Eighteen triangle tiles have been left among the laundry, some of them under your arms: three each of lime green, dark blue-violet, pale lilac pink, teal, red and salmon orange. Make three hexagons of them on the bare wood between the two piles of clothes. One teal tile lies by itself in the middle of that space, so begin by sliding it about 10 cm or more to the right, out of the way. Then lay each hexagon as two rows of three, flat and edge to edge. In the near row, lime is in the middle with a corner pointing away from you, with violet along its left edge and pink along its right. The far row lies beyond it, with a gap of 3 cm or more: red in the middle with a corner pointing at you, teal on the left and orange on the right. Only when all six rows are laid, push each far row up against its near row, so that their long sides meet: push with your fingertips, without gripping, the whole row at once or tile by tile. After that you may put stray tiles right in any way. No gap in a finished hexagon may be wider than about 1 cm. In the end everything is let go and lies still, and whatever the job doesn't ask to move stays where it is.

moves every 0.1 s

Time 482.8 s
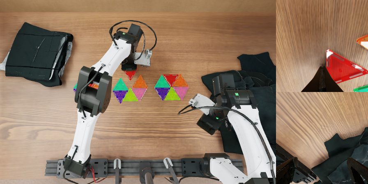C571 R568698291500600499561501579085 L489723360502600507503507400003

L500501476
L500501475
L500501475
L500501475497500500500
L499501480497500500500
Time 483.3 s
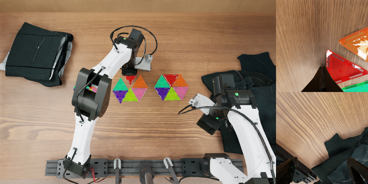C571 R568698291500600499561501579085 L490723354501600507503507400003

L498501484497500500500
L498500488
L498500488
L498500488
L498500489
L500495493499500499500
